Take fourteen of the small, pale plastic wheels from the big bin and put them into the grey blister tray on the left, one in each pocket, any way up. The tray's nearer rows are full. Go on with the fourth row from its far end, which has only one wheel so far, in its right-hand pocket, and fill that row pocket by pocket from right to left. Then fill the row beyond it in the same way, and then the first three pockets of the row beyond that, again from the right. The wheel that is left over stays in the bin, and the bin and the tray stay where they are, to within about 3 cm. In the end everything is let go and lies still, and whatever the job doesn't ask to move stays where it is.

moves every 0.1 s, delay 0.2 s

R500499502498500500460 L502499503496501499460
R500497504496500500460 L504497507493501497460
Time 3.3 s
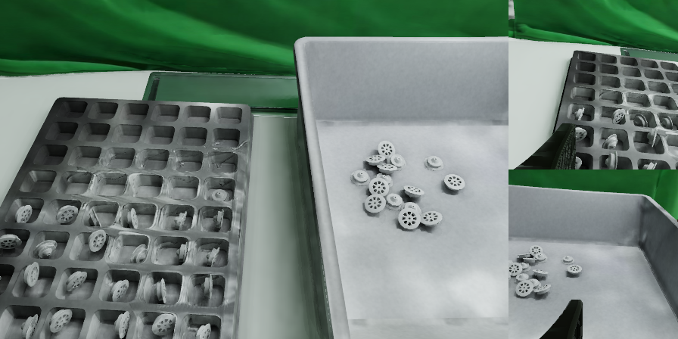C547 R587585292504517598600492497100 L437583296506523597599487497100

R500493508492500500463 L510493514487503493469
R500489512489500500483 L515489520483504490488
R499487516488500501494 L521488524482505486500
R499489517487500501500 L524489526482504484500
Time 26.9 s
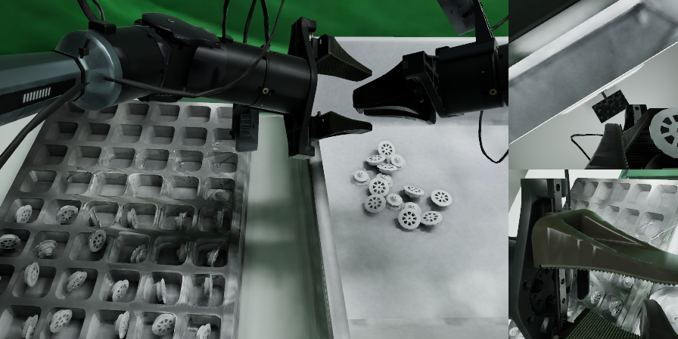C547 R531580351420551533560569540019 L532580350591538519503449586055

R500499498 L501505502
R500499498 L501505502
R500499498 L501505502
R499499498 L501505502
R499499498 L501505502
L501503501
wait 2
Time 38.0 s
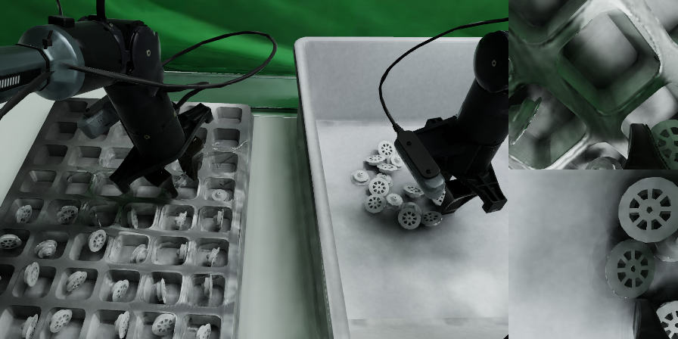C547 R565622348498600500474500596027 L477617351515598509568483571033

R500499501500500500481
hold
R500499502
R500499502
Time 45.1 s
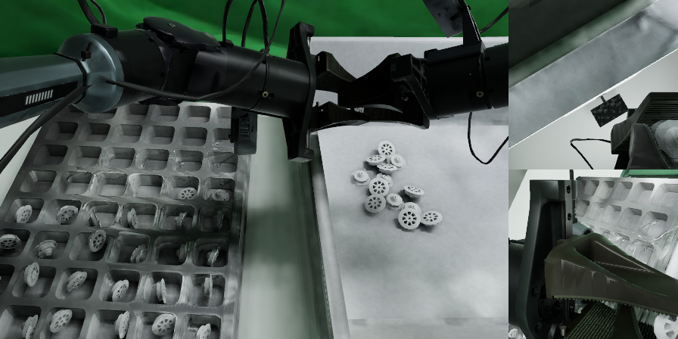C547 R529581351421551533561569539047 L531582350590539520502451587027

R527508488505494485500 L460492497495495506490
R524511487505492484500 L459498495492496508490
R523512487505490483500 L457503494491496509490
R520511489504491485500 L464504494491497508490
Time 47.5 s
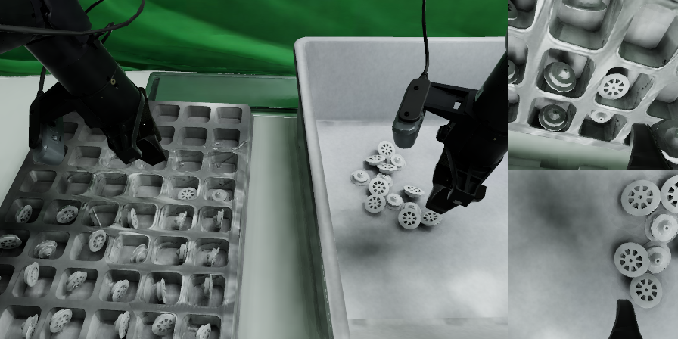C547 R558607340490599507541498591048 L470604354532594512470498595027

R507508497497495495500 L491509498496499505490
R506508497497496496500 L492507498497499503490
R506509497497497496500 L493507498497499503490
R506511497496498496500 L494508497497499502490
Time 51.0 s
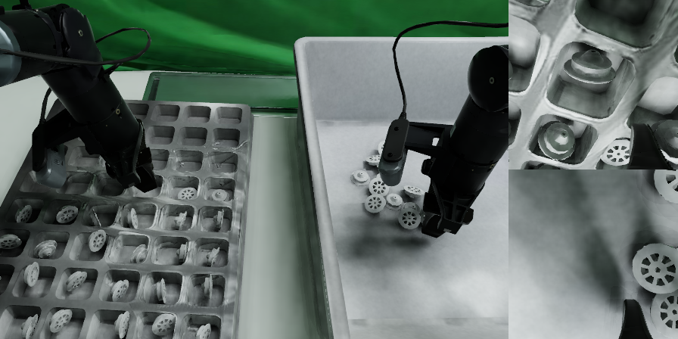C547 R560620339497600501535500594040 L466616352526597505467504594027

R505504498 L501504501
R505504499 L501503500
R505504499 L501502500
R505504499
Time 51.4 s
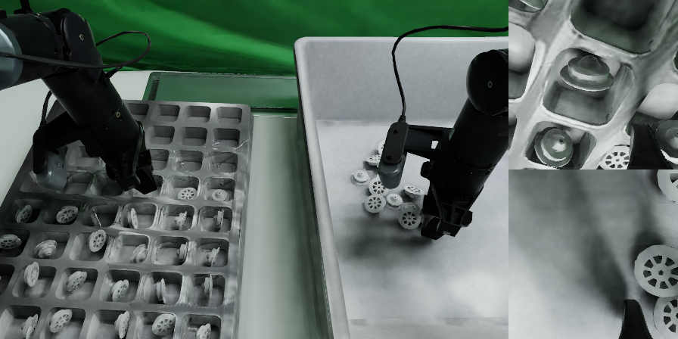C547 R560621339497600501535500594040 L466617352525597505467504594027

R505504499
R505503499
R505503499
R504502499
R503502499
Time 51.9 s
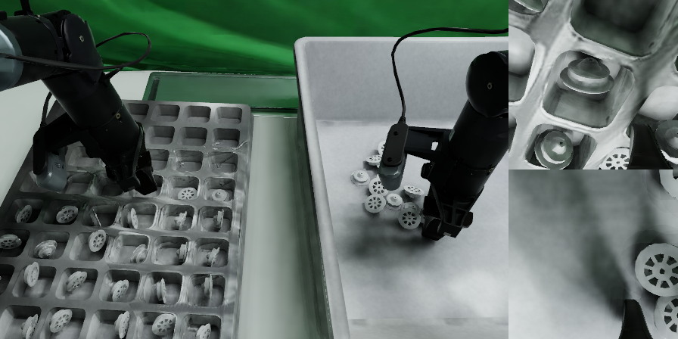C547 R560621339498600501535500594040 L466617352525597505467504594027

R503502499
R502501499
R502501499
R503501499
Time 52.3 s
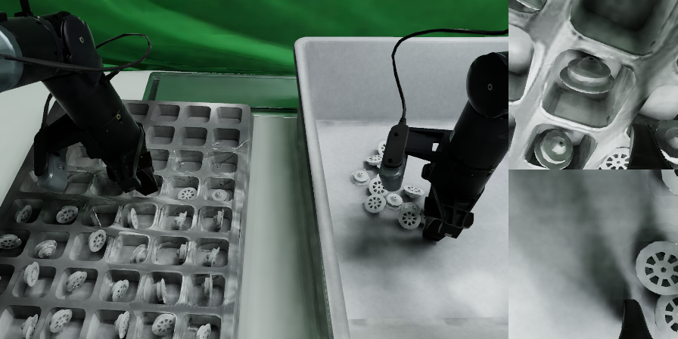C547 R560621339498600501535500594040 L466617352526596505467504594027

R503501499
R502501499
R502501499
R502501500
R502501499
R502501500499500499467 L500501500500500500514
R502502500499500499467 L500501500500500500511
R502501500499500499482 L500500500500500500508
R502501501500500499482
R502501501500500499482
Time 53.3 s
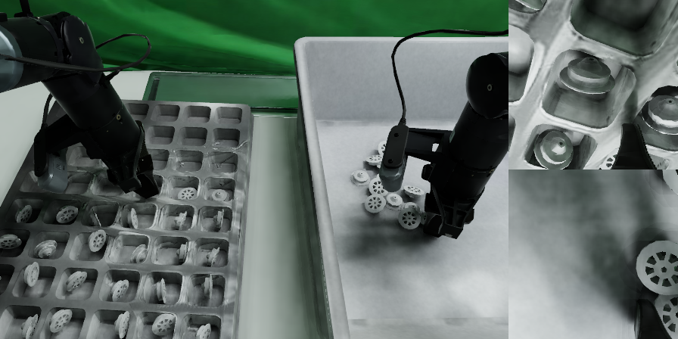C547 R560621339498600501534500594026 L466618352526596505467504594037

R502501500
R502501500
R502501500
R502501500
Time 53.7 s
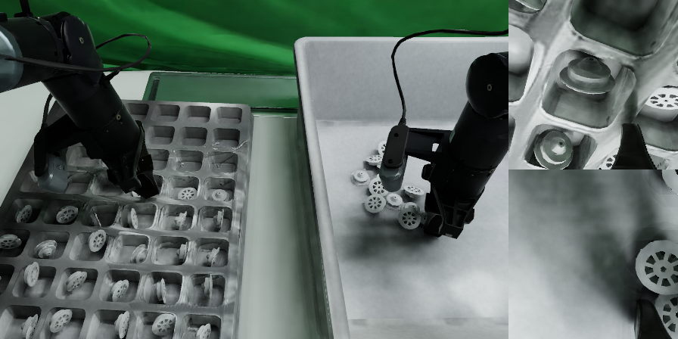C547 R560621339498600501534500594026 L466618352526596505467504594037

R502501500
hold
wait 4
R499491500502501502490 L501492500502500499517
R498482500504502503490 L502484500504500498517
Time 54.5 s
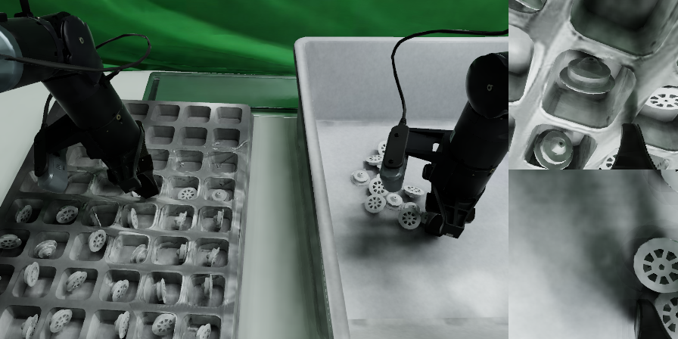C547 R561621339499600501534499594026 L466618352526596505467504594037

R495473501505508509490 L508472499507502494508
R492464501506513514490 L513462500510504490500
R488462501506516518490 L519461500512505487500
R485464501505517520490 L523463499512506486500
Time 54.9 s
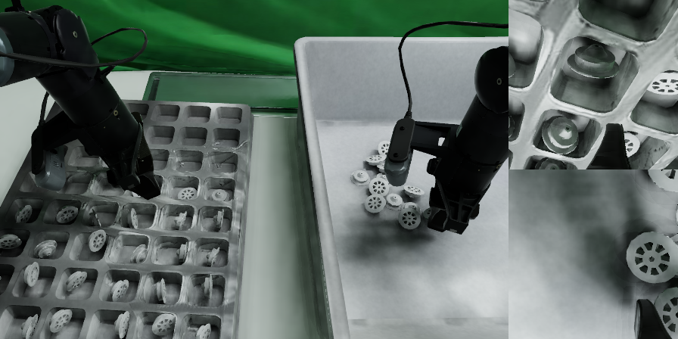C547 R561618340496600504537498593026 L467613352530595508468502595053

R483467501504517521490 L526468498511507486500
R481469502503517521490 L527470498511507486500
R480470503503517521490 L529472498511507486500
R479470505503517522490 L530474497511507486500
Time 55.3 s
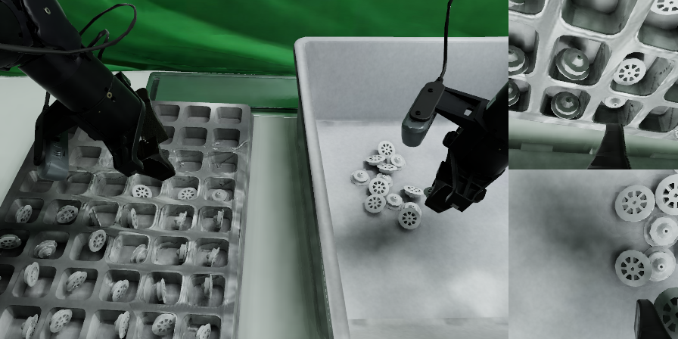C547 R558609340478597510553504585026 L474603351545588516474496597053

R479471505502517522490 L532475497511507486500
R479471506501516522490 L535476496511507486500
R478471506500516522490 L536476496512507486500
R477471506500516522490 L538476495512507486500
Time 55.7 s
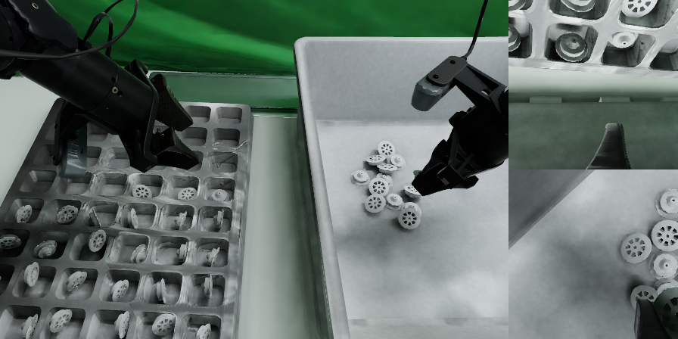C547 R552602341460590516565516574026 L483596350559578520480490597053

R477471506499515523490 L539476495512507486500
R477471506499515523490 L540476495513506486500
R476470507498515523490 L542477496513506486500
R475469507498514523490 L544477497513506487500
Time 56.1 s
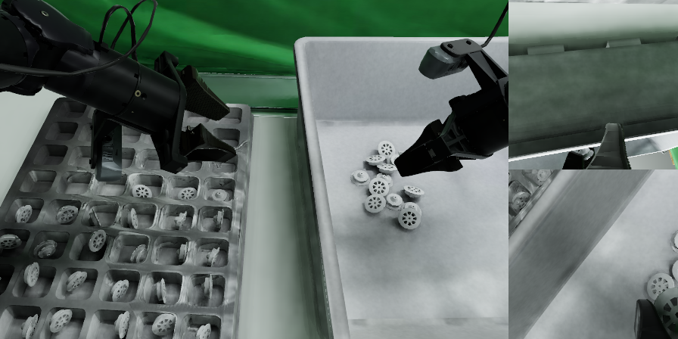C547 R546596343444580521571534561026 L495591349572565523485482597053

R482475506499510516490 L531482498510504491500
R482475506499509516490 L531486499509503492500
R479475506499509517490 L535489500509503492500
R480477505499508515490 L532492500507503493500
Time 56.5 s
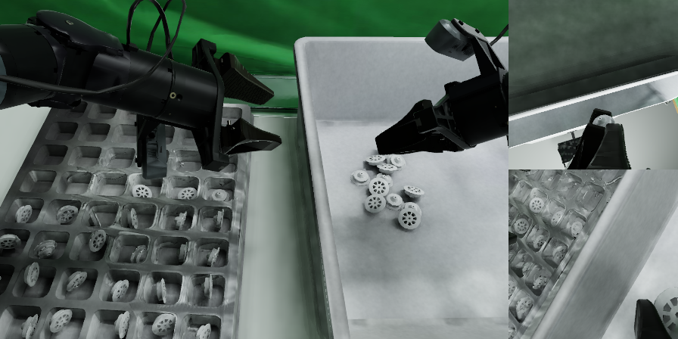C547 R539591345432568526570551550026 L507584348581552527487471595053

R480479505499506513490 L533493501507503493500
R481482504499504511490 L532491503507503494500
R482484504499504510490 L532491504507503494500
R486486504500503509490 L525492503506503495500
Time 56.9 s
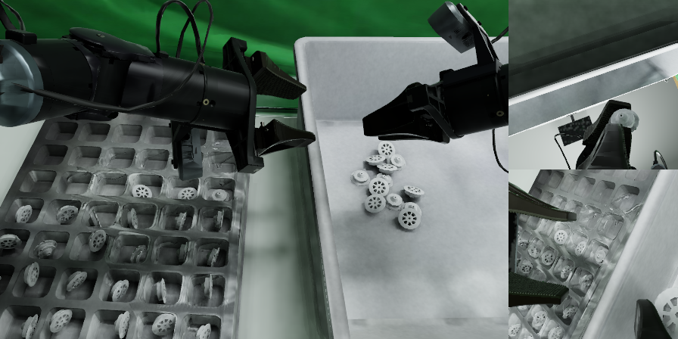C547 R535586348426559530566561543026 L517583348585544528487465593053

R488488504500503507490 L521494503505502497500
R490490504501502506490 L518495503504502498500
R490491503501501505490 L517495503503502498500
R491491503501501504490 L515496502502502498500
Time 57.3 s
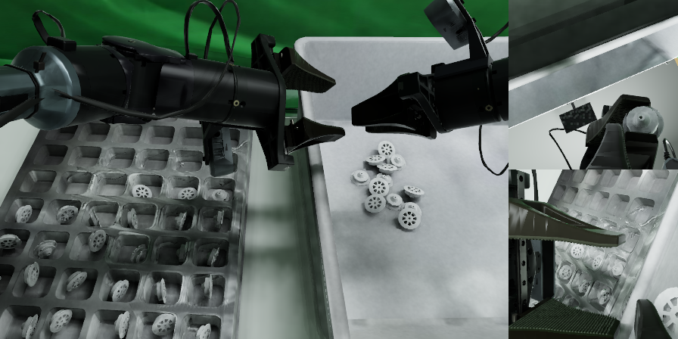C547 R532584349422555532563566540026 L524582349588538528488461591053

R492491503501501504490 L514496502502502499500
R493490503502501503490 L510496501502502499500
R495490503502501503490 L510496501502502499500
R495490502 L511497501
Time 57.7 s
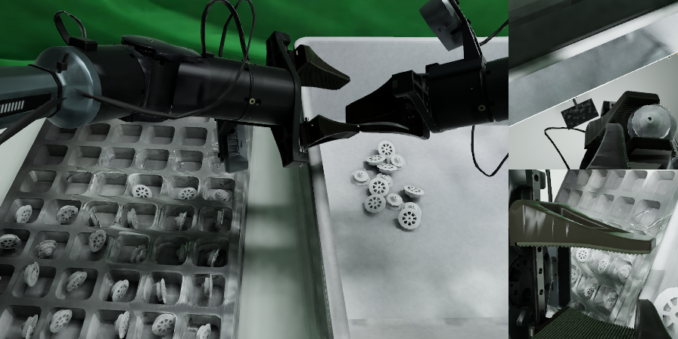C547 R530584349421553532562568539026 L528581350589537527489460591053

R496491502 L512497500502502499500
R496491502 L510497499
R496491502 L506498499
R496491502 L505497500
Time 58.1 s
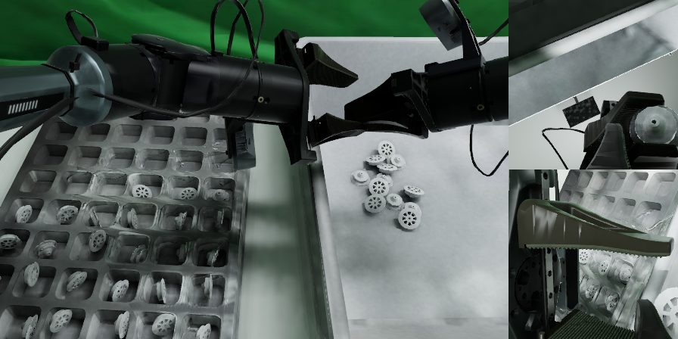C547 R530584349421553532562569539026 L530581351589536527489459591053

R496491502 L504497500
R496492501 L504496500
R498494500 L504496499
R499496500 L504496499
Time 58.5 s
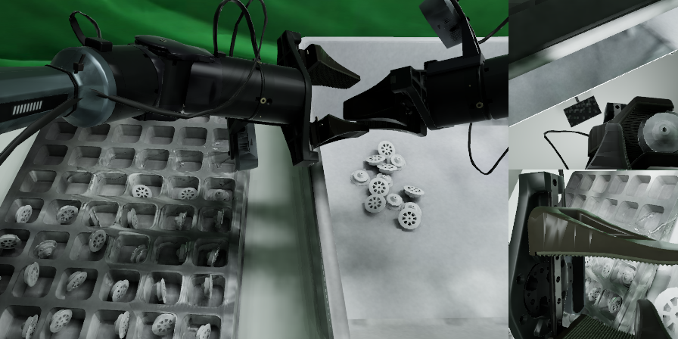C547 R529583350421551532561569539026 L531582351589536527490459591053

R499496500 L504496499
R500496500 L504496499
R500496500 L504496499
R500497500 L504496499
R500497500 L504496499
R500496500 L503497500
R500497500 L502498500
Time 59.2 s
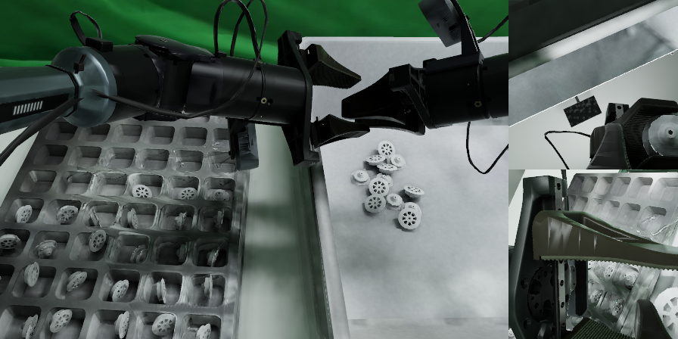C547 R529583350420551533561570539026 L531581351589536526490459591053

R500497500
R500497500
R500497500
R500497499 L499502500
R500497500 L497505500
R500497500 L497505499
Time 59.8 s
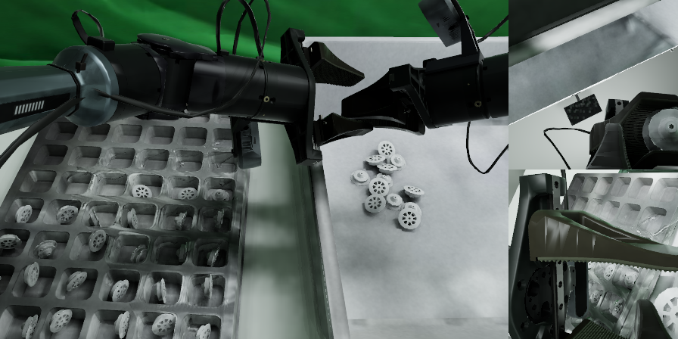C547 R529583350420551533560569539026 L531581351590535526490458590053

R500497499 L497505499
R500497499 L497505499
R500497499 L497504500
R500497499 L497504500
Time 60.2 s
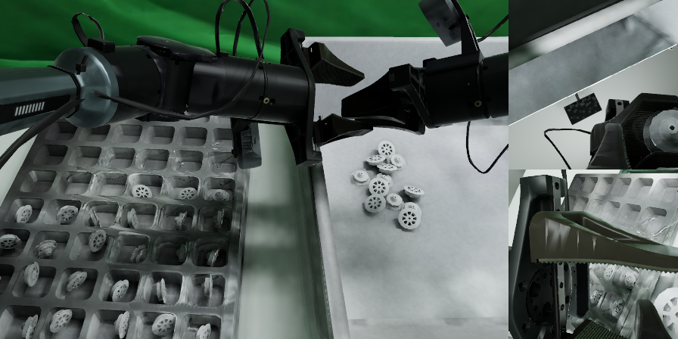C547 R529583350420551533560569539026 L531581351590535527490457590053

R500497499 L497504500
R500498500 L497504499
L497504499
L497504499
L498503500
L498503500
L498502500
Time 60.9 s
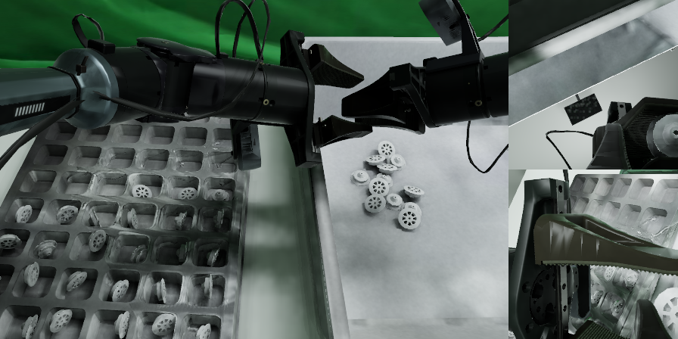C547 R529582350420551533560569539026 L531581350590535527490457590053

L498502499
L498502499
L498502499
L498502500
L498502500
L499501499
L499501499
L499501499
L499502499
R500500499500500500508 L498502500499501500460
R500499499 L498502500500501500460
L498501500500501500468
L499501499499500500482
L499501499498500500483
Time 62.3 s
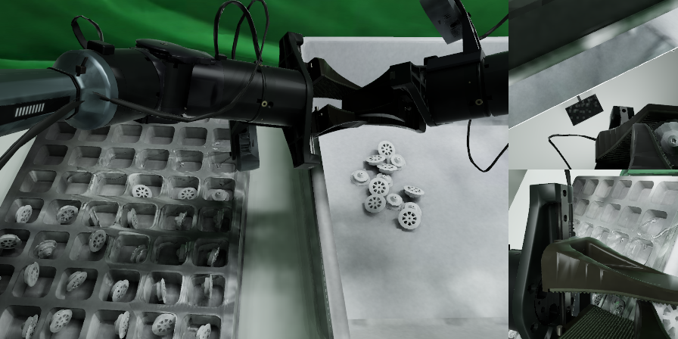C547 R529582350420551534561569539026 L531582351590535526491457590026

L499501499498500500483
R501500499499499500522
R501500498499499500522 L498500499
R509499495498501499512 L488498497498499500490
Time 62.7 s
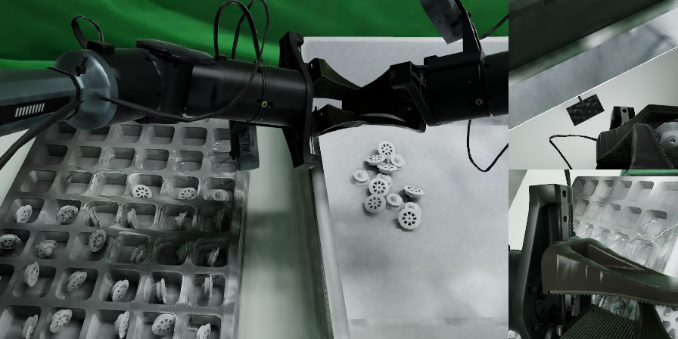C547 R529582350420550534561569539031 L531582351590535526491456590025

R517498491496504498500 L479496495498497501490
R522503489492505496500 L467494493497497503490
R524510488487506494500 L461491493497497504490
R522514489485505493500 L459492494496498505490
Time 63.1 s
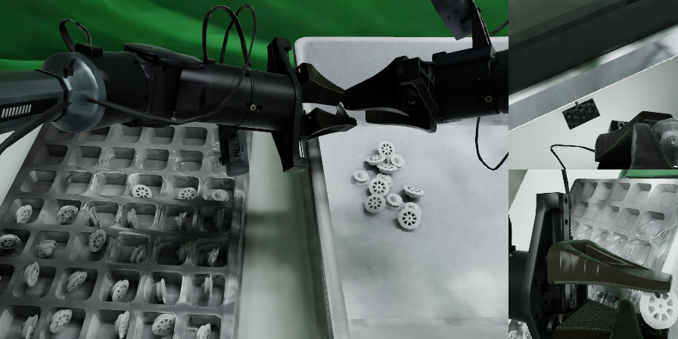C547 R531580349422551535562569538047 L527583350589537528488460591025

R520517489483506493500 L458497495495498507490
R517517491484506492500 L457500495494498508490
R516514493485506492500 L458503496493498509490
R516514494485506491500 L458505497492497510490
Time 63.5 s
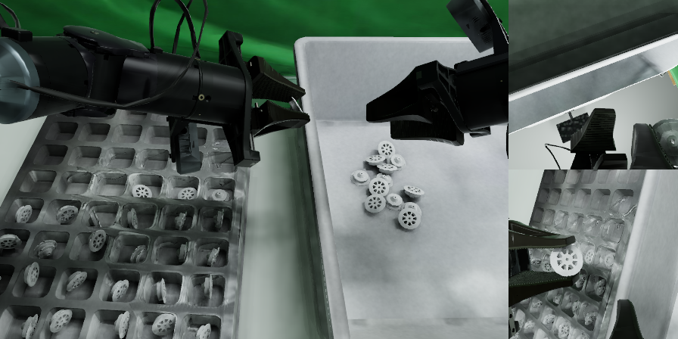C547 R537583346428561532569569523047 L513582350585544530486464592025

R515515494485506490500 L457507497491497511490
R513516494486506490500 L460507498492497511490
R513519494485507489500 L460507499492496512490
R512521493484508488500 L459507502492495513490
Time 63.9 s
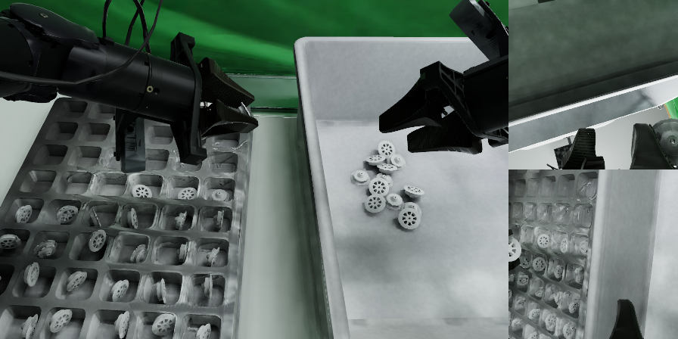C547 R542586344436572527576564509047 L499585350578556528486472595025

R510520494486507489500 L466504502493496512490
R511523495486508488500 L465505503493495513490
R512524495486509486500 L462507503492494514490
R510521496488507489500 L470506502494495511490
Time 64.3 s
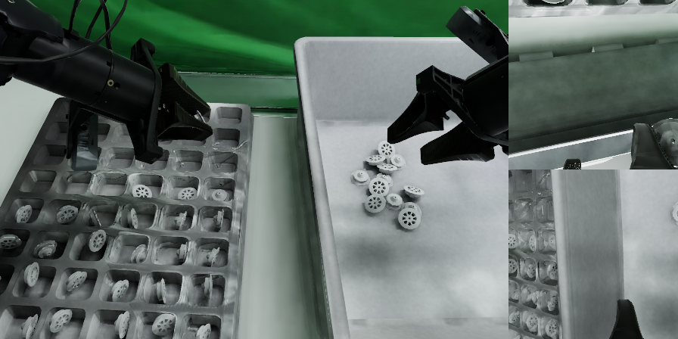C547 R545590343447582522583556495047 L486589351568568526484480597025

R511523496488508487500 L468509503493494512490
R511525496488510485500 L464513504491493514490
R509521497490508488500 L472511503493494511490
R510523496490509486500 L469515503492494512490
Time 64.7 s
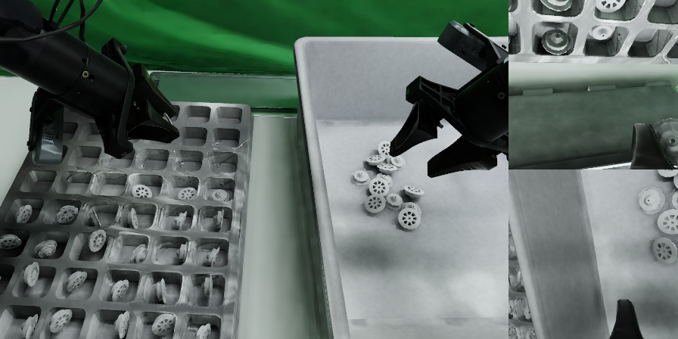C547 R547594342459589517588544482047 L476591352557578524480485597025

R510525496490510484500 L466519503491493514490
R510522497491509486500 L473515503492494511490
R510523497492509486500 L472518503492493511490
R509523498493508486500 L475519503492493510490
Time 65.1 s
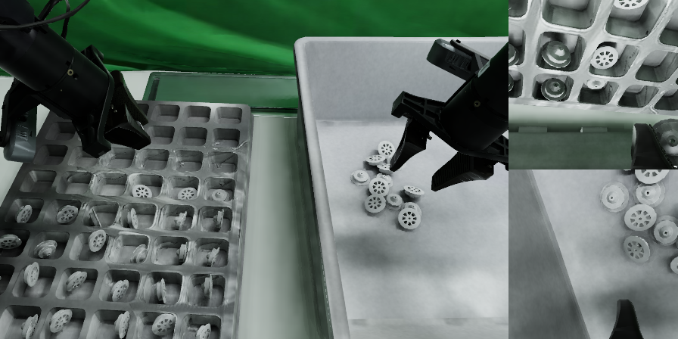C547 R549599341473596512591529471047 L466596353545587520475490596025

R509524499494509486500 L475520503492494510490
R507519498495506489500 L482513502495496508490
R507517499495505491500 L486512501495497506490
R506516499496504492500 L489512501496498506490
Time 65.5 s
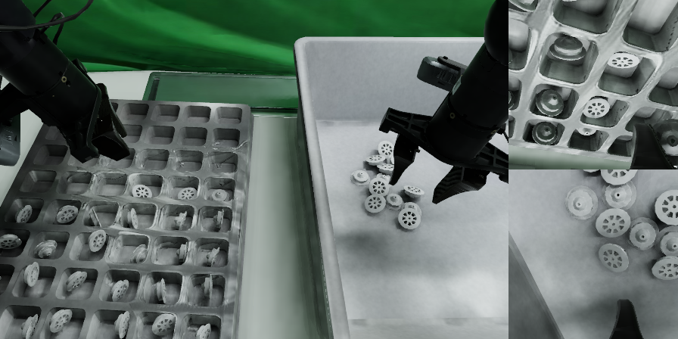C547 R551605340486599508591516462047 L459602353535593516469496595025

R506516499496504492500 L490513501495498505490
R506516499496504492500 L490512501496498505490
R506514499497503493500 L492509501497498504490
R505514499496502494500 L493508501497499503490
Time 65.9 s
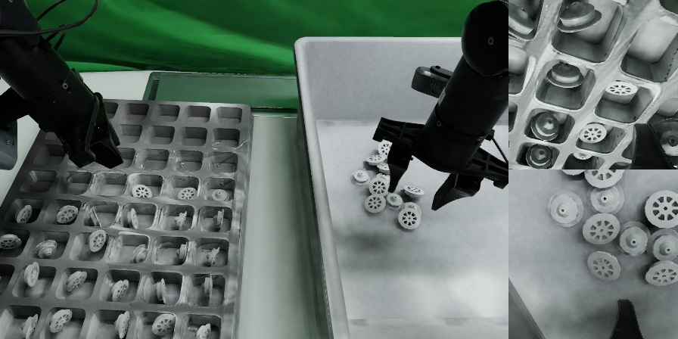C547 R551608340493600506591509458047 L456606354530595512467499594025

R505515499496502496500 L495508501498499503490
R505516498496501496500 L495508501498500502490
R505516498496501496500 L495508501498500502490
R505513499496501497500 L496506501
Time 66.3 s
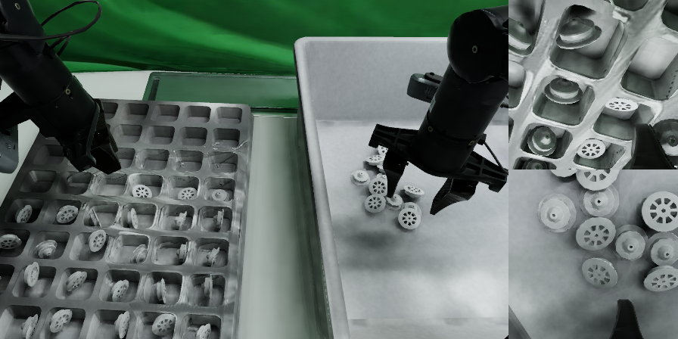C547 R551610340496600504590505457047 L455609354528596509466501594025

R505511499497501497500 L496502501
R504508499498501497500 L497500501
R504507499498501497500 L497500501
R504507499498501498500 L497500501
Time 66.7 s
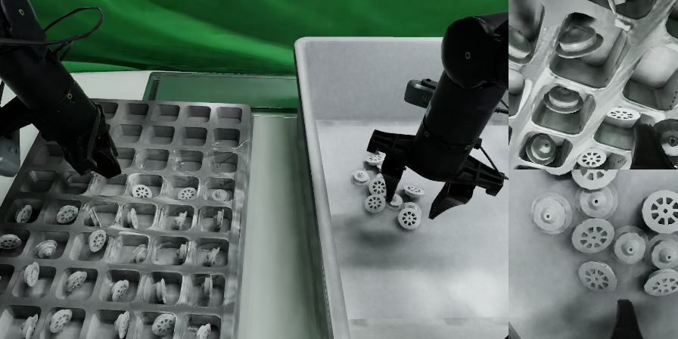C547 R551612340497600503590504457047 L455611353528596508466502594025

R505507499498501498500 L497500501
R505507499498501498500 L497500501
R504507499498501498500 L497500501
R504507499498501498500 L497500501
R504507499498501498500 L497500501
R504507499498501498500
R503507499498501498500
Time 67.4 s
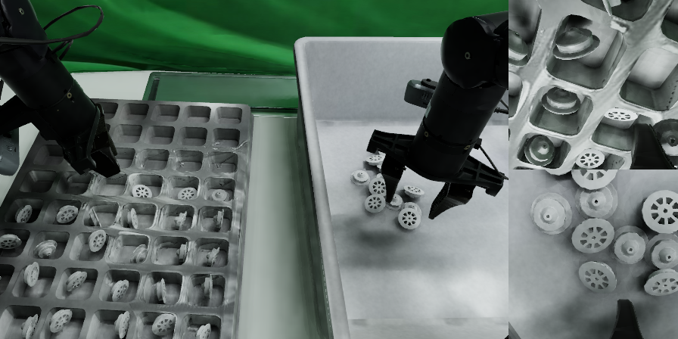C547 R551612340497600503590504457047 L454610354527596508466502594025

R503507499498501498500
R503506499498501498500
R503505499
R503505499
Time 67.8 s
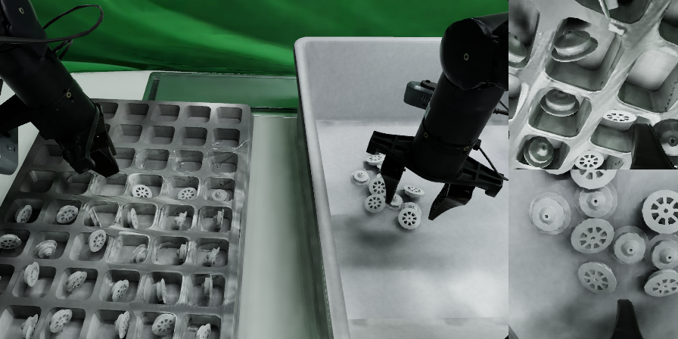C547 R551612340497600502590503457047 L454610354526596508466502594025

R503505499
R503505499
R504505499
R503504499
R502502499
hold
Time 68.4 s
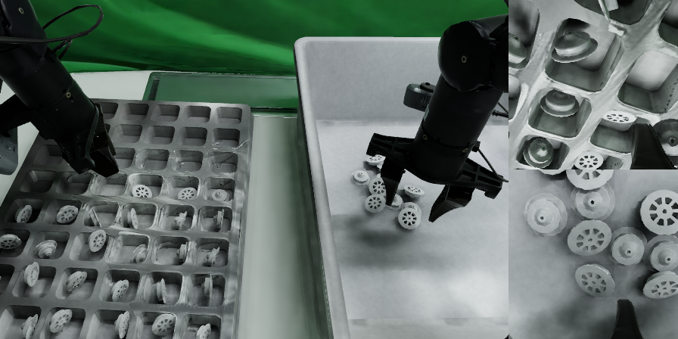C547 R552613340498600501590502456047 L454610354526596508466502594025

R502501500
R502501500
R501501500
R501501500
R501501500
R502502499
R502502500
R501501499
hold
R502508499500498499493 L500506500
R502512500500497499493 L500510500
R502516499500496499500 L500513500
R502516500500495500500 L500514499
R502514500500495500500 L500512500
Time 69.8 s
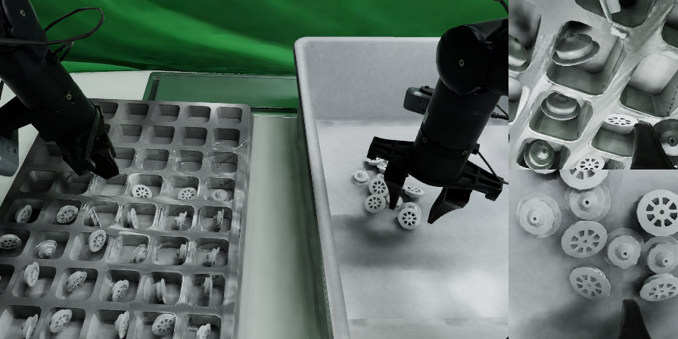C547 R552615339499600500590501457041 L454612353526596507466503594025

R501513500500496500500 L500511501
R502513500501497500500 L500511501
R502513500501497500500 L501511501
R502511501501497500500 L501509501
